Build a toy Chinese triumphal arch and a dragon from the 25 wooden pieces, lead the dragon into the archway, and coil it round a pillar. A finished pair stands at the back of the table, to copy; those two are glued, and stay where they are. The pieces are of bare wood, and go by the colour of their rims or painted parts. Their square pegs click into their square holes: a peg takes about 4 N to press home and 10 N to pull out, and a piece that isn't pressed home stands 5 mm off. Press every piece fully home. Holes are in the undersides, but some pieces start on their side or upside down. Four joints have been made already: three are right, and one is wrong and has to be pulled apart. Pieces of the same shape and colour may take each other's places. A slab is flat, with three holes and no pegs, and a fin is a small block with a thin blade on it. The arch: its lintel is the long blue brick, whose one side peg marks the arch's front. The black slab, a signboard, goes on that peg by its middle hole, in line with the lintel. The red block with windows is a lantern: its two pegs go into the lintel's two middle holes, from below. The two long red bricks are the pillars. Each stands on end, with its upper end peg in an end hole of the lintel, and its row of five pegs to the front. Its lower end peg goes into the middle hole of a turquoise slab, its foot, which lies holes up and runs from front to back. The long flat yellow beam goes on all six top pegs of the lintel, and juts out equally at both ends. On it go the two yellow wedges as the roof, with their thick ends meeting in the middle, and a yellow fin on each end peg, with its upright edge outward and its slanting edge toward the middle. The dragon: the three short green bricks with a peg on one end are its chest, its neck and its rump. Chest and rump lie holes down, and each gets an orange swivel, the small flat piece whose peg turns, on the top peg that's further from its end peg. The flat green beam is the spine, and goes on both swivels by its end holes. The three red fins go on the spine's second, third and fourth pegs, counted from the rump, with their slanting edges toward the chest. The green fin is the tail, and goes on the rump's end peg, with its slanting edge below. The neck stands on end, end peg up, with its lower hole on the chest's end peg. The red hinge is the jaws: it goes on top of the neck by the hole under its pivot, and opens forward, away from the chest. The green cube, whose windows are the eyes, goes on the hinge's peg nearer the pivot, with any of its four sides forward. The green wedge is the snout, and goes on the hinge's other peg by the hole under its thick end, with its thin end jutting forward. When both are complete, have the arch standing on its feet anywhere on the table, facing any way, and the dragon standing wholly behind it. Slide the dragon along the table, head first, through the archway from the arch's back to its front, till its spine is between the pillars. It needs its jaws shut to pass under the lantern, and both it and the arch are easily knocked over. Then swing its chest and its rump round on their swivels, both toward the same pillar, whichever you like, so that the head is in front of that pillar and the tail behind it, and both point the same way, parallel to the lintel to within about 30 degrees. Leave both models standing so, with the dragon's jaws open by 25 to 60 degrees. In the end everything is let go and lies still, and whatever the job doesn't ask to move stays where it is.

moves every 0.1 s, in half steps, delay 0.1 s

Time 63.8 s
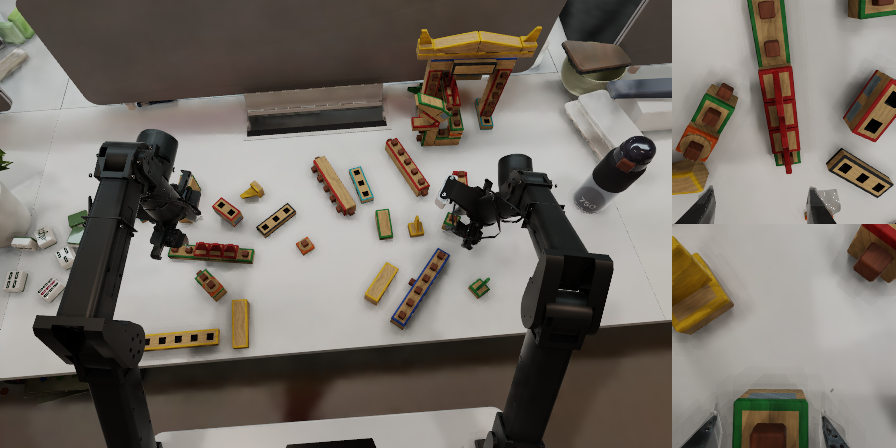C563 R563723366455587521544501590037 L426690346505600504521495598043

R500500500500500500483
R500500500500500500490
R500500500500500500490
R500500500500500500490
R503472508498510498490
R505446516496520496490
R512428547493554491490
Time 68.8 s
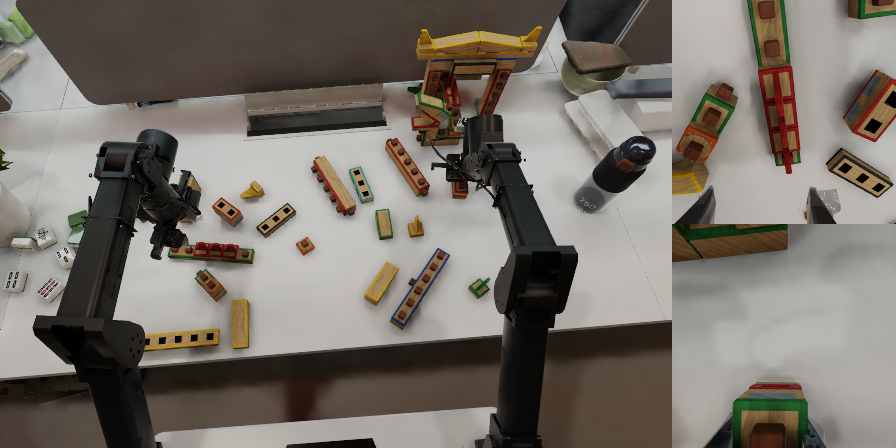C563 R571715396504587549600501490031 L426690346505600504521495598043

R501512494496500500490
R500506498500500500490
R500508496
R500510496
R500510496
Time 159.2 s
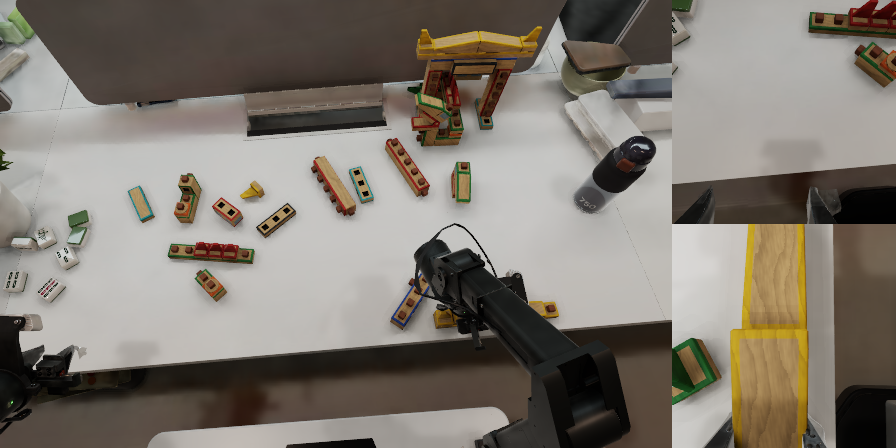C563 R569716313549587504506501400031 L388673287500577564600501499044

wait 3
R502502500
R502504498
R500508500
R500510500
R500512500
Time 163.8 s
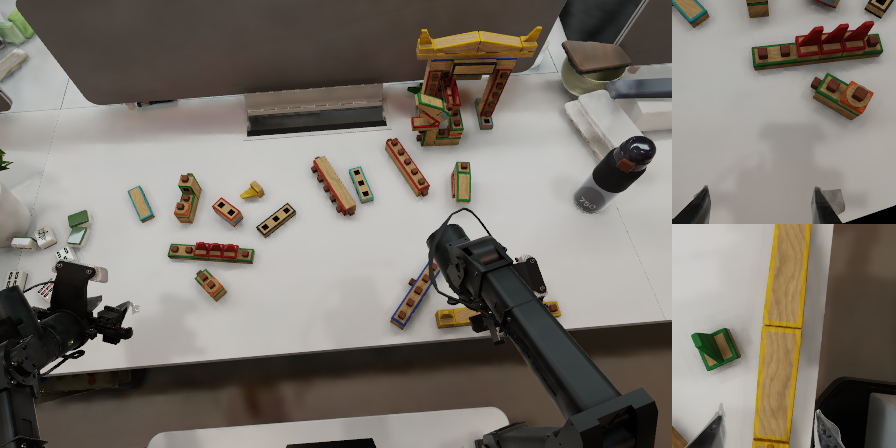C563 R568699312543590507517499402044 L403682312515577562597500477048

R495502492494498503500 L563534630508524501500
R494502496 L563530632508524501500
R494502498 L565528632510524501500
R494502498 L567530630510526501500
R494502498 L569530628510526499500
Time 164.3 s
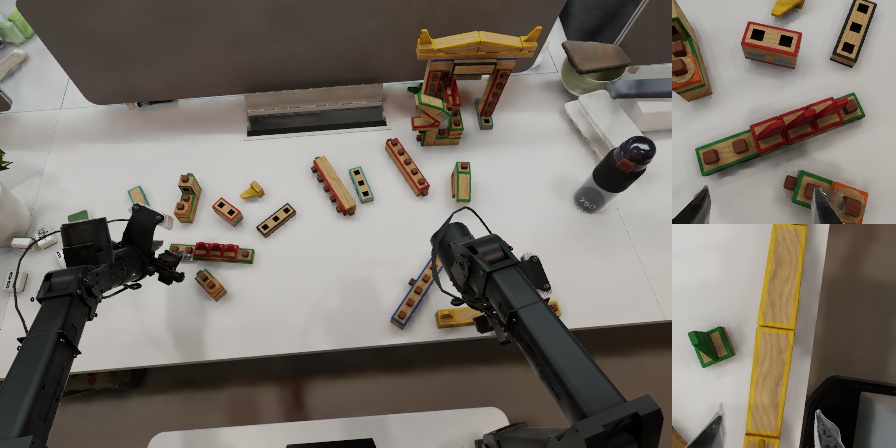C563 R568698311543590506519497402044 L419693342528576558590500456048

R494502498 L571528628508528497500
R496502500 L574528627508530497500
L574530625508532497500
L572530616508530497500
L571530608506528497500
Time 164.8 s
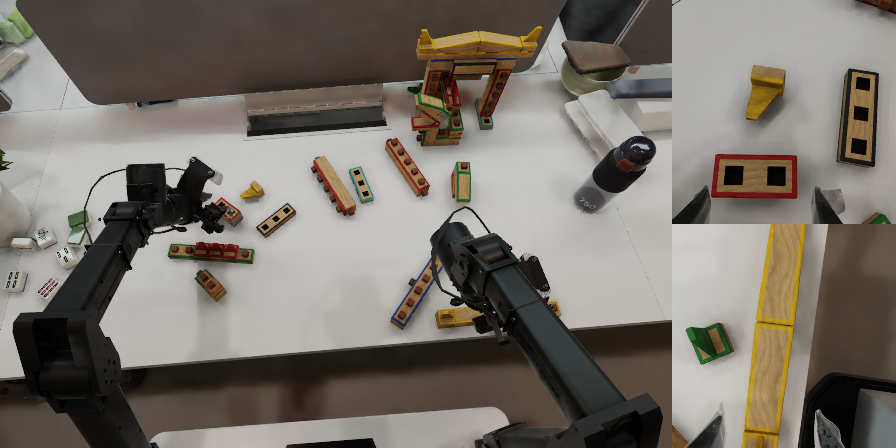C563 R568698311542591505519496402044 L436703373542573554578501437048

L559536581504522496500
L549540558502516496500
L528522528500508498500
L513504509
L506490501
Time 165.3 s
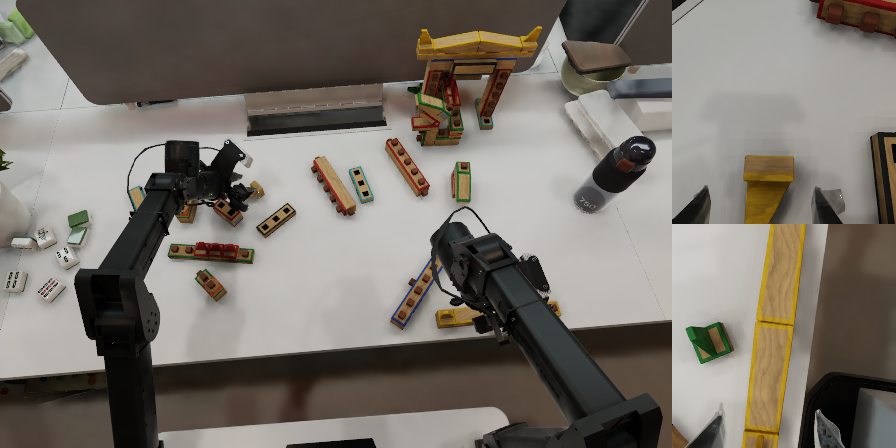C563 R568698311541591505519496402044 L446713389550572549570500428048

L504490500
L504490500
L504490500
L504490500
L504490500
L504490500
L504490500
L504492500
L504492500
L502492500
L502492502
L502492502
L502492500
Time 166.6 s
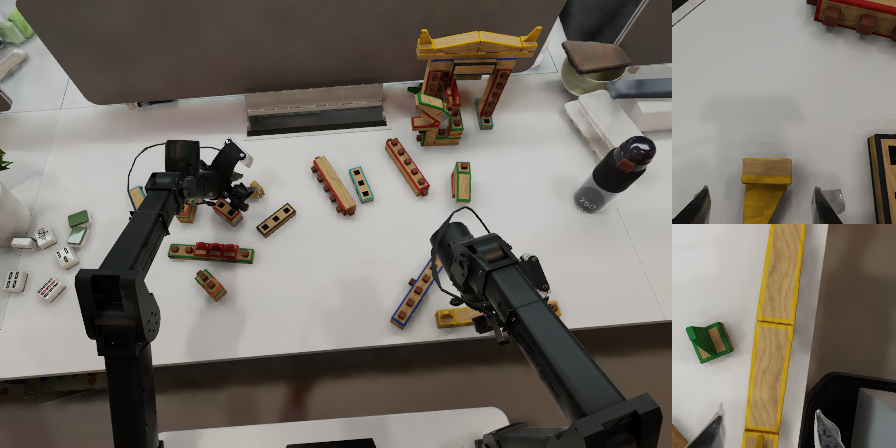C563 R568698311541591505519496402044 L446712389550571549569500428048

L502496500
L502496500
L502496500
L502496500
L502496500
L502496500
L502496500
L500496500
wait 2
L511518511
L522540520
L528556526
L526566524
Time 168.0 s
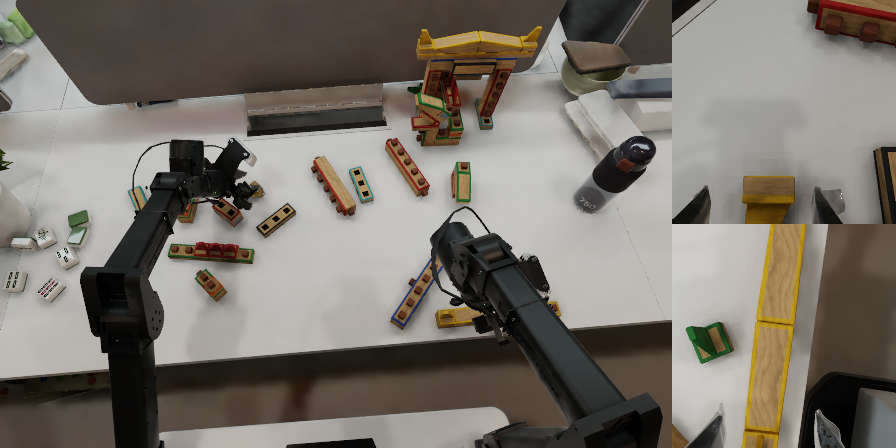C563 R568698311541591505519496402044 L449715391551570549568501427048

L512540519
L499516512
L493504507
L494506505
L494506503
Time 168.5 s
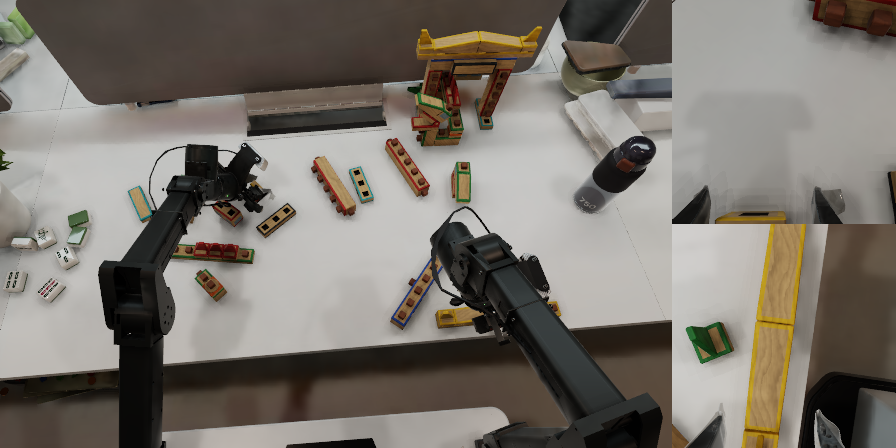C563 R568698311541591505519496402044 L453721393552571548568501426048

L494506503
L494506503
L494506503
L494506503
L496506504
L496506504
L496506504
L496506504
L496506502
L496506502
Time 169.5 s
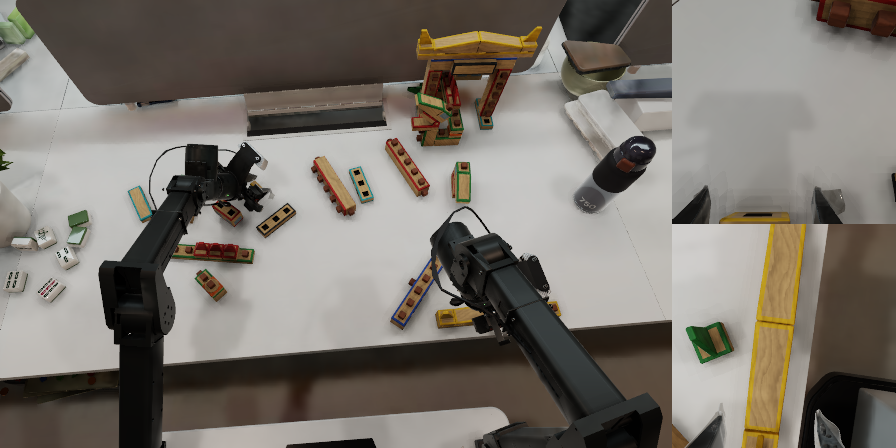C563 R568698311541591505519496402044 L452721393551571549568501427048

L496506502
L496506500500500500471
L496506502500500500471
L498506500500500500483
L498504500500500500489
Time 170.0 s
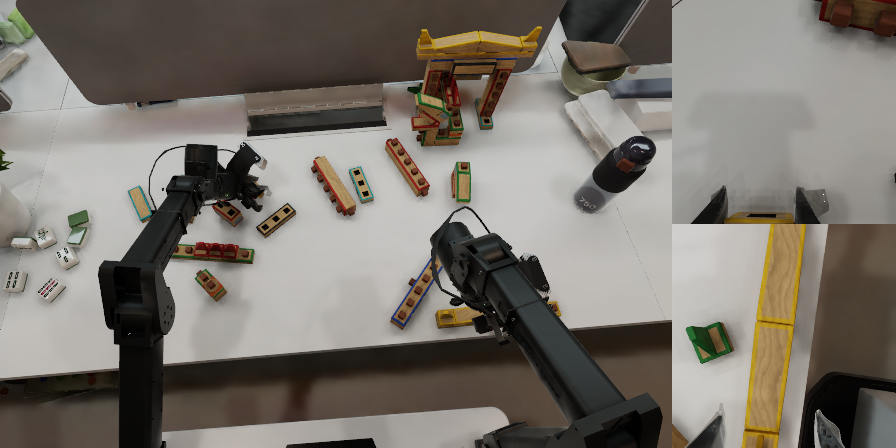C563 R568698311541591505519496402044 L452721394551571549568501427031

L498506500500500500489
L498506498500500500489
L509484485498506502490
L516462473498512504490
L546452432495536508490
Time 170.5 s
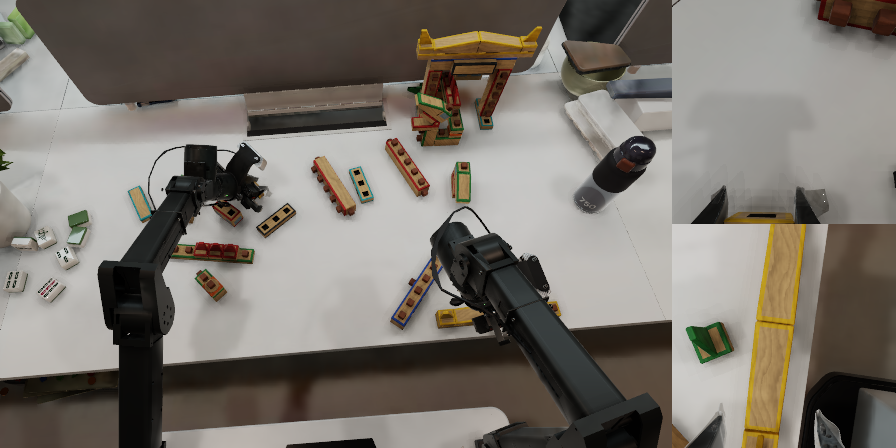C563 R568698311541591505519496402044 L452720392551572547567500426031

L573448402497556510490
L593466377495568510490
L593486367493572507490
L589498367494572505490
L587496367496572502490
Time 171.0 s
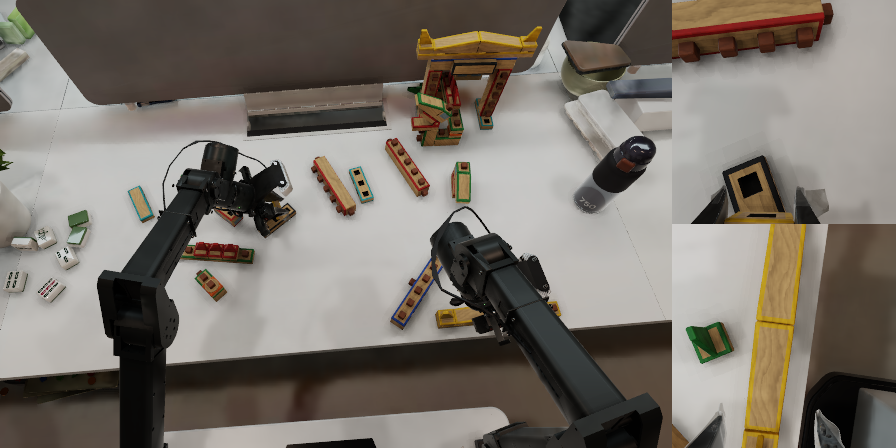C563 R568698311541591505519496402044 L470712370562576521529502404031

L585496367498570498490
L585498367497570494490
L585508369497568490490
L583518371495566488490
L560530403495548490490
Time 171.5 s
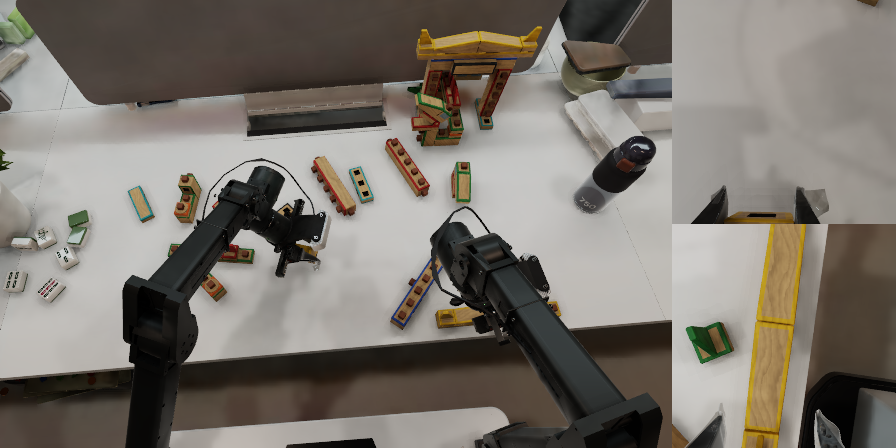C563 R568698311541591505519496402044 L492713338565574481471501404031

L540538433495532492490
L515530467494516496490
L505512486496506496490
L501500492
L501500492
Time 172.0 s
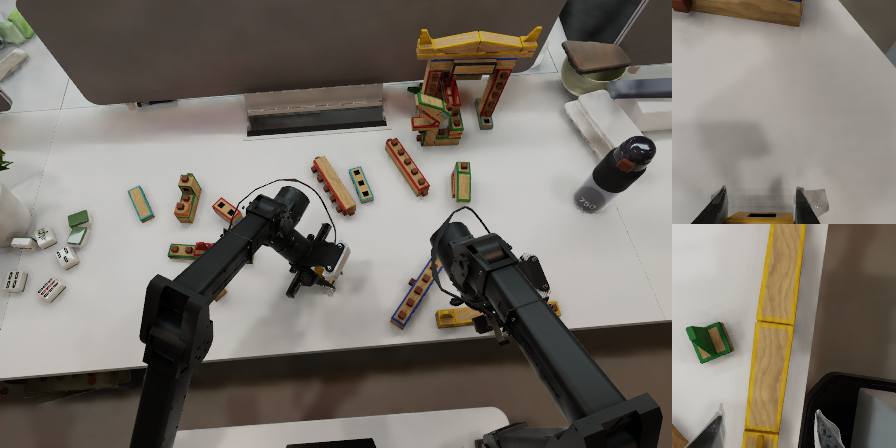C563 R568698311541591505519496402044 L497718330564572472458502409031

L501498492
L501496492
L501496492
L501496492
L501496492
L501496492
L501496492
L499498492
L499498492
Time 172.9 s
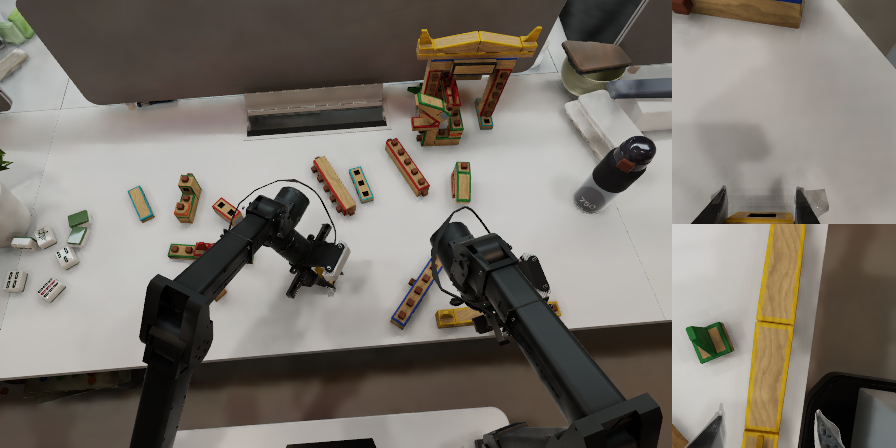C563 R568698311541591505519496402044 L498718330564571471458502409031

L501508492
L501516492498500502490
L503516492
L501512494
L498510496
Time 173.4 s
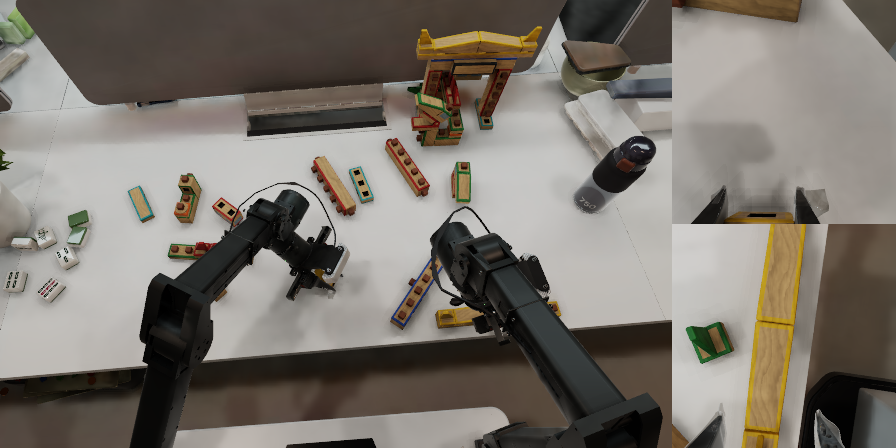C563 R568698311541591505519496402044 L497720330564571471458502409031

L499510494
L499508494
L499506494
L498504496
L498504496
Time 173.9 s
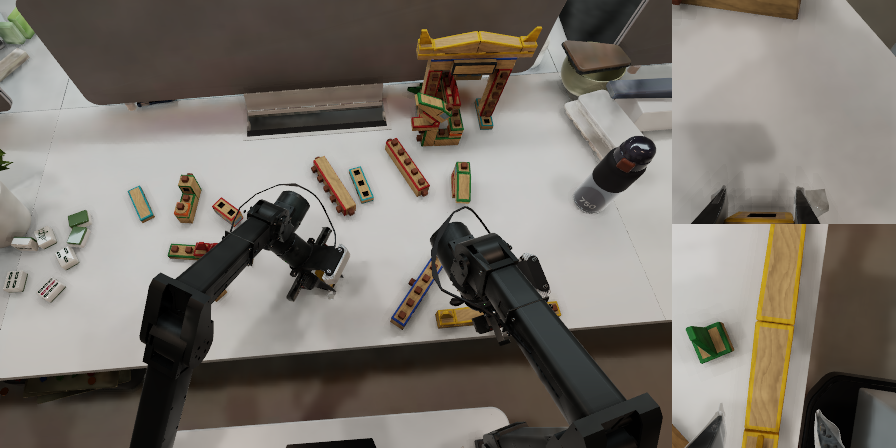C563 R568698311541591505519496402044 L498721330564571472457502410031

L499504494
L499506494
L499506494
L499504494
L499504494
L498504496
L498504496
L499504494
L499504494
L499504494496500502520
L499504494496500502520
L499504494496500502513
L499504494
L501504494
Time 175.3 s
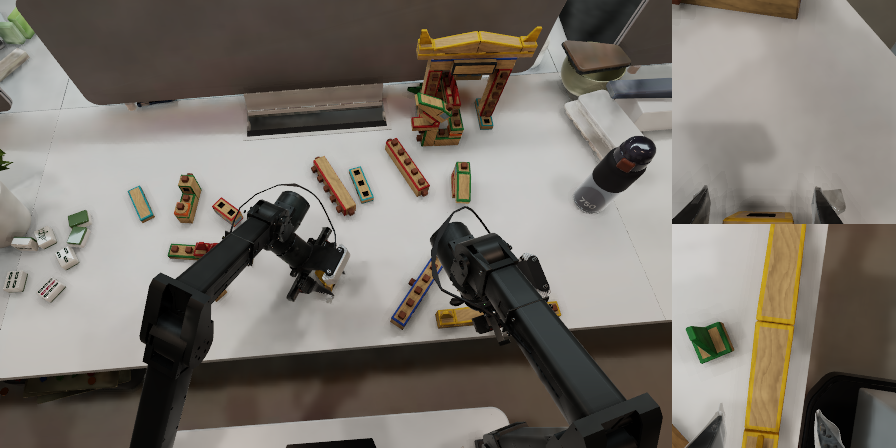C563 R568698311541591505519496402044 L497721330564571471457502410049

L500504496
hold
R502496496499486508500 L496478500
R505492492497470516500 L494454501498502500500
R507486491496452522500 L461444515489502483500
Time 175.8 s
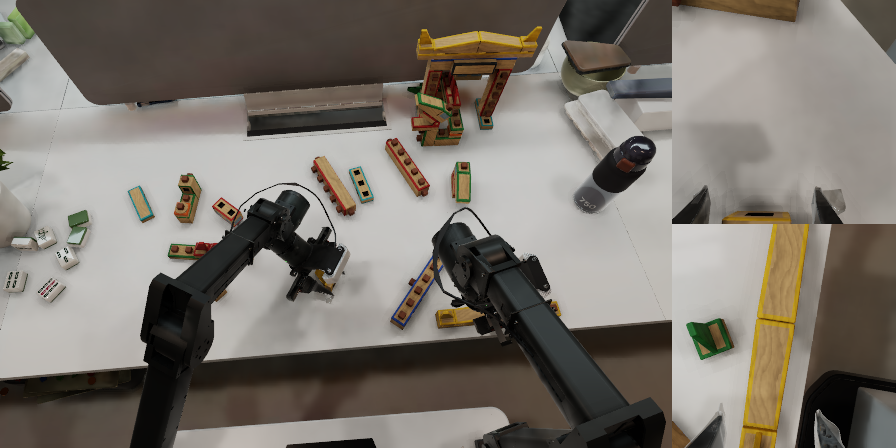C563 R568697310537593507526497404044 L497718330564571470457501410049

R505484490496438524500 L427444530481502466500
R501490494499456516500 L432478526479500464500
R496498500499478508500 L459506507483500468500
R496502502498492502500 L497506492492504479500
L504498494497502490500
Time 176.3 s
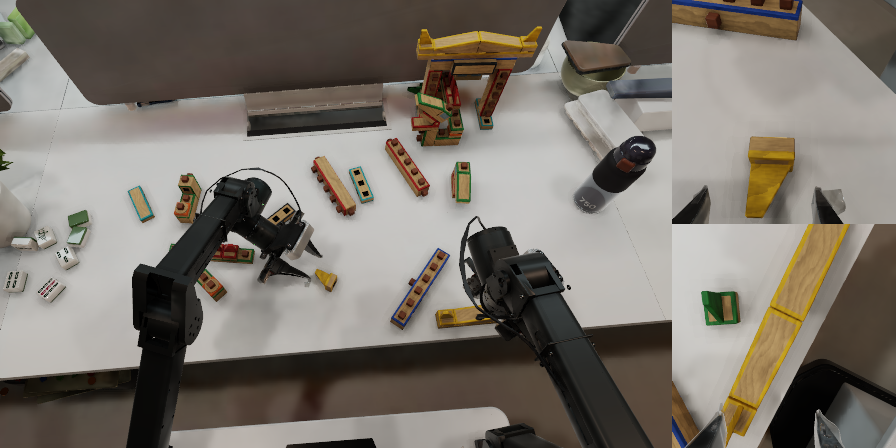C563 R569695309524596513550500413044 L486713336577553465459501409049

L502494496
L502496498
L502496498
L502496498
L502496498
L502496498
hold
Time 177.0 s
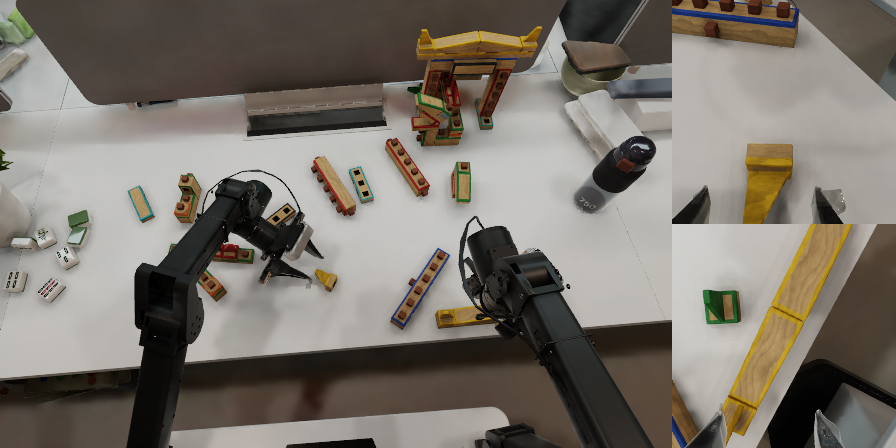C563 R569695309524596513551499414044 L487713335578551464458501409049

hold
hold
hold
L508512495
L519526490
L529536486
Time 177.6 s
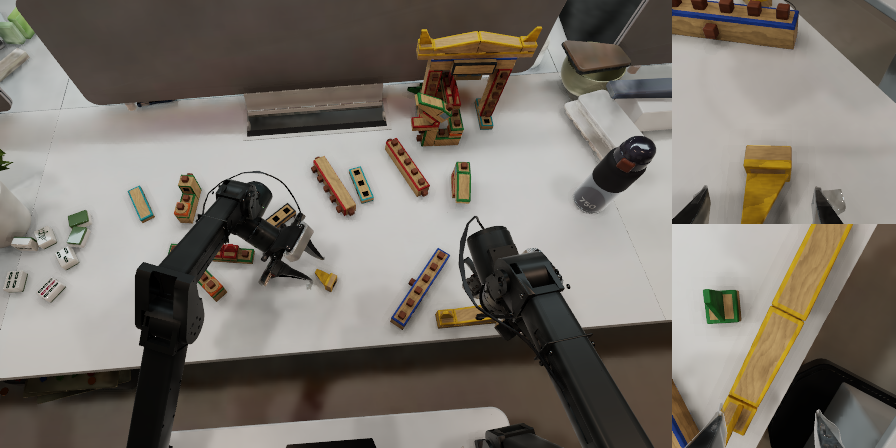C563 R569695309524596513551499414044 L487714334579550464458500409049

L533534489502502498500
L529530492
L527528492
L514522497
L506508501
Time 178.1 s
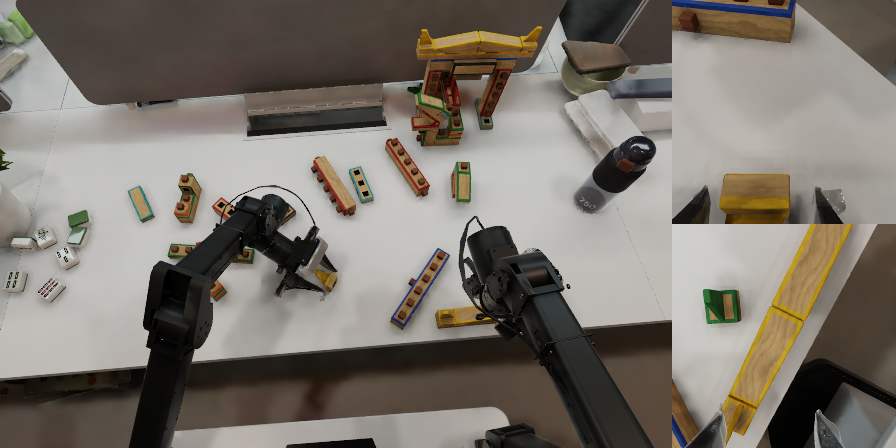C563 R569695309524596513551499414044 L494722331578550463456501410049

hold
hold
hold
hold
hold
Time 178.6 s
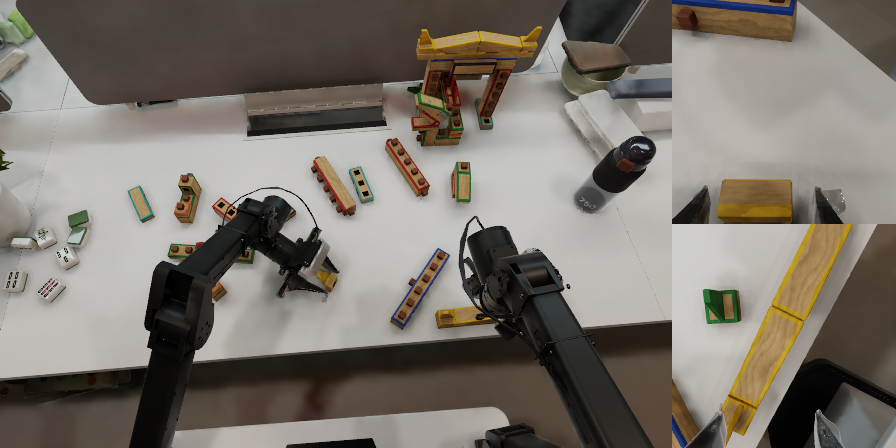C563 R569695309524596513551499414044 L494722331578550463457501410049

hold
L498500502500500500471
L498500502500500500471
L500498502500500500483
L500500500500500500489
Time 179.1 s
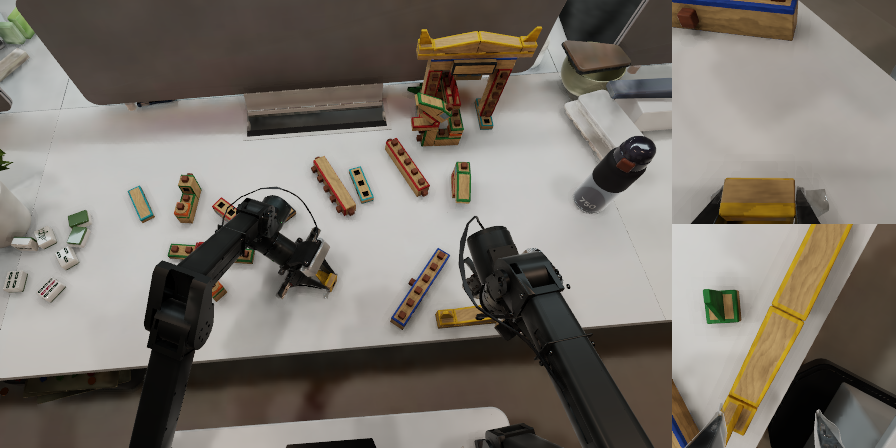C563 R569695309524596513551499414044 L494722331578550463457501410031

L500500500500500500489
L500500500500500500489
L500484500507506513490
L500468500512510523490
L496476496530524551490
L495492492544534574490
L491504491557536587490
